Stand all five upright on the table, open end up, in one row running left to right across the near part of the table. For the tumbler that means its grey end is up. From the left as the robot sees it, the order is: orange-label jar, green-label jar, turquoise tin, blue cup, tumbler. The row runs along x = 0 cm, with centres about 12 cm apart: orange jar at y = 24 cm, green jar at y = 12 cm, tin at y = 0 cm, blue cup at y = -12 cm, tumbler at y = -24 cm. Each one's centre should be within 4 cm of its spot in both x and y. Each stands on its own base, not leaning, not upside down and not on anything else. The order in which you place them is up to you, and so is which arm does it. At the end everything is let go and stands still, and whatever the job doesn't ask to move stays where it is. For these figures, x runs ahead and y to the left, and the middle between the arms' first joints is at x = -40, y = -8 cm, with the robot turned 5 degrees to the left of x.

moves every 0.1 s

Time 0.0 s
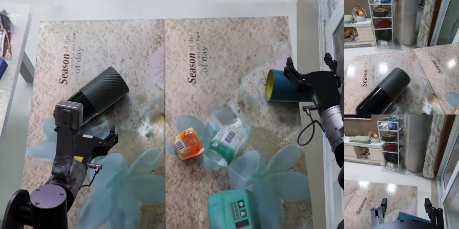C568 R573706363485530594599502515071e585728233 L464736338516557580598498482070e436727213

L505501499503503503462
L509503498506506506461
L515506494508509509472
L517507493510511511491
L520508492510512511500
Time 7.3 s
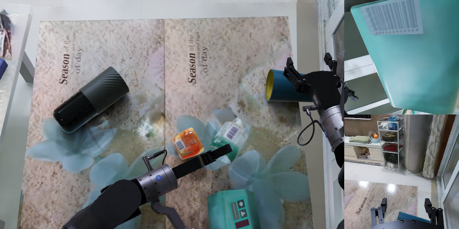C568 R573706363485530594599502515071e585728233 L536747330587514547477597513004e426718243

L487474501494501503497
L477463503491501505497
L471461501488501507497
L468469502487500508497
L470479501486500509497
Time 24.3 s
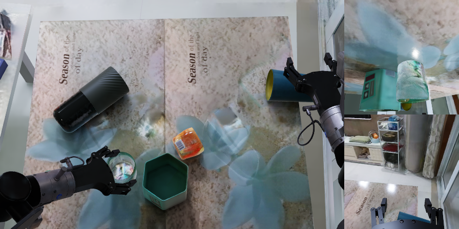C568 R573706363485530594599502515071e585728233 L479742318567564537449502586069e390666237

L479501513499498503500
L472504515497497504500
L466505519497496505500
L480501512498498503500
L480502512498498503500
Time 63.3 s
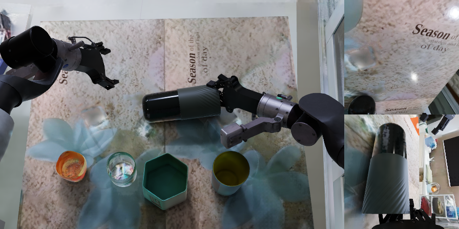C568 R527754371422537551491414550010e605682279 L469744378545584530472482594070e428664283

R500500500500500500490
R500494500
R500488500
R500480501
R500473503
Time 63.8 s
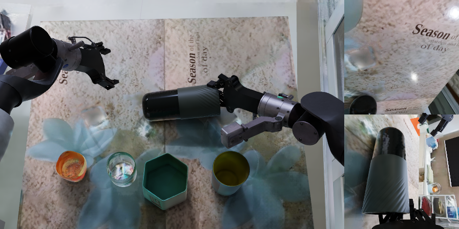C568 R527751370422539550490414551010e607680278 L469744378545584530472482594070e428664283

R500479504
R499487504
R499494502
R499494502
R499494503
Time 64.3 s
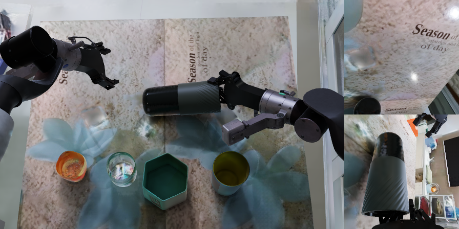C568 R527748370422538550490414550010e608678278 L469744378545584530472482594070e428664283

R500495503
R500497501
hold
hold
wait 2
R506492500501500495491
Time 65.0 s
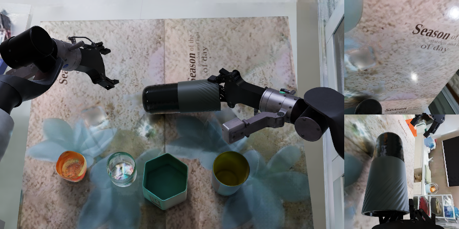C568 R528746370423539550490414550010e609677278 L469744378545584530472482594070e428664283

R513485499501500490491
R520477498503500485491
R523475496503500482491
R522475493503500482491
R521477492504500482491
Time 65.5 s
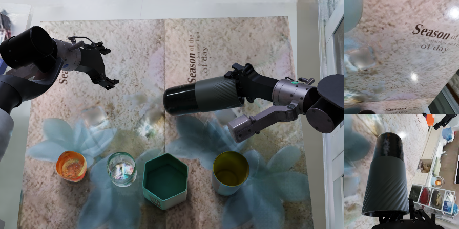C568 R538736368437557552466419548010e618663274 L469744378545584530472482594070e428664283

R520481489503500481491
R520482487503500481491
R518483485504501481491e512481489
R518485484504502481491e510484490
R515486482503502482491
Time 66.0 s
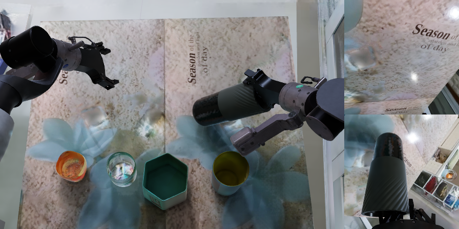C568 R547729360461573556441434546010e624652269 L469744378545584530472482594070e428664283

R514486481503501482491
R514487479502502482491
R514488478502502481491
R512488476503502481491
R510489474503502481491
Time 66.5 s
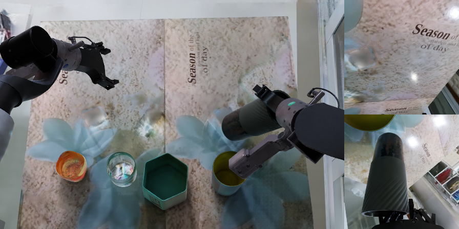C568 R554723348489580558425455548010e623642268 L469744378545584530472482594070e428664283

R510490473502503481491
R509491473502503481491
R508493472502502481491
R508495470501502481491
R508496469500503481491
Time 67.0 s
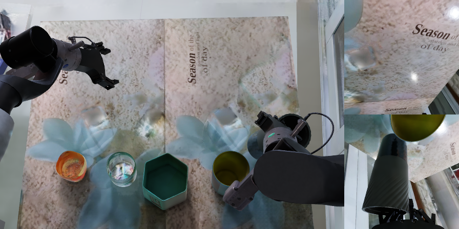C568 R558720333520579558417482553009e613632272 L469744378545584530472482594070e428664283

R507497469501504481492
R503498482501502488492e466476507
R502504485500500490492e465478505
R506504486501502489492
R505506484500502490492
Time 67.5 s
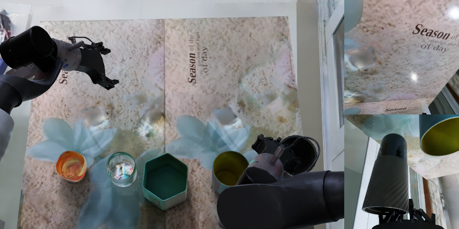C568 R560720323538573556418499557009e596623277 L469744378545584530472482594070e428664283

R503509491500501494492
R503512495500501497492e477493502
R503513497e478492501
R503506501501500497492
R503504501
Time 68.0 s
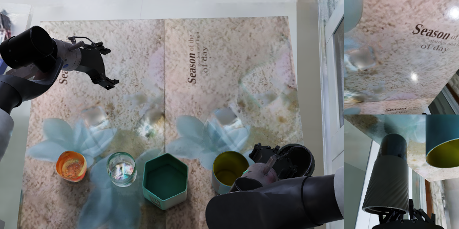C568 R560725320541572556418503557009e588621279 L469744378545584530472482594070e428664283

R503506500
R503508500
R503509500e489500502
R503508500e489499501
R503502501501501498524
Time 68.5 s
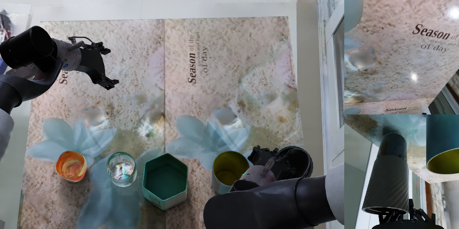C568 R559728320542572556418503557010e584621279 L469744378545584530472482594070e428664283

R504502501500501499524
R503502500500500499519
R503502499
R503502499
R503502499
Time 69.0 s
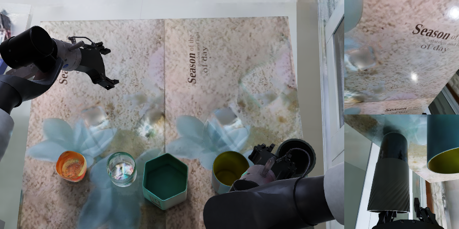C568 R560728320542571556418503557031e584621279 L469744378545584530472482594070e428664283

R502502499
hold
hold
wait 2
R498491497
R496483494
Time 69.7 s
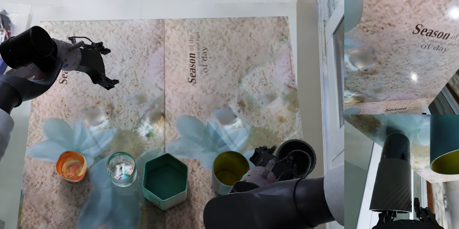C568 R561728319543571556418505557031e584621279 L469744378545584530472482594070e428664283

R495470495500500502500
R496462495
R506466509500501506500e526476475
R515476522499501509500e539485475
R522481525499503509500
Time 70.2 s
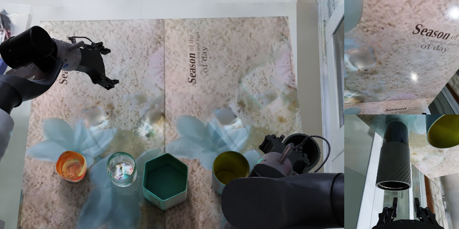C568 R562715320538575554418500557031e594612269 L469744378545584530472482594070e428664283

R521483524499503508500
R519485522499502508500
R517486520499502507500
R514488517499502506500e529513490
R507492511500501503500e521513496
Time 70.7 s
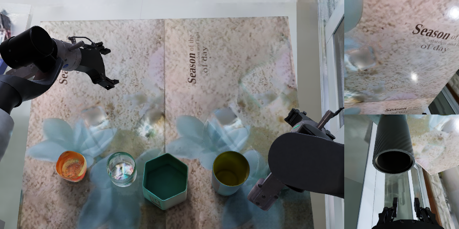C568 R572708330530581551420492560031e610614261 L469744378545584530472482594070e428664283

R505496507500501503539
R505496507499500503539
R506494508499501504528
R505494507500501503509e513509496
R505495507e513510497
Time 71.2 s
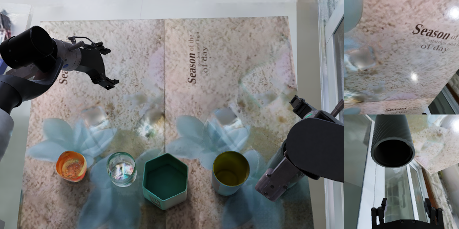C568 R574706333527582550421490561070e616618260 L469744378545584530472482594070e428664283

R504497506500500503500
R504496506499500503500
R504495506
R502496504
R500497502
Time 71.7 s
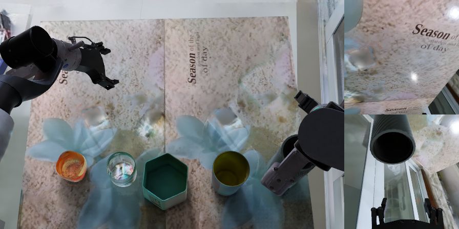C568 R576705335525584549421488561070e619620259 L469744378545584530472482594070e428664283

R499498501
R499498501
R500498501
R500498501
R499498501
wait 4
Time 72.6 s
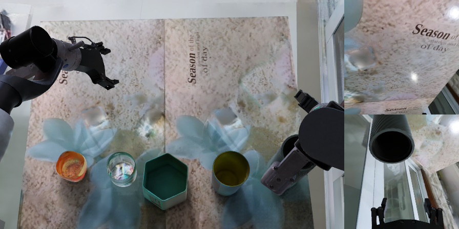C568 R576705335525584549421488561070e619620259 L469744378545584530472482594070e428664283

hold
hold
hold
hold
hold
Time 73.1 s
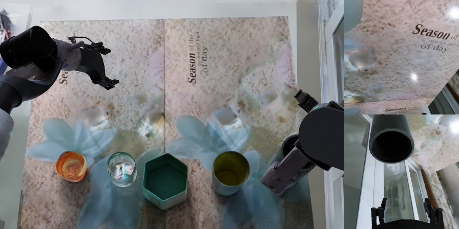C568 R576705335525584549421488561070e619620259 L469744378545584530472482594070e428664283

hold
hold
hold
hold
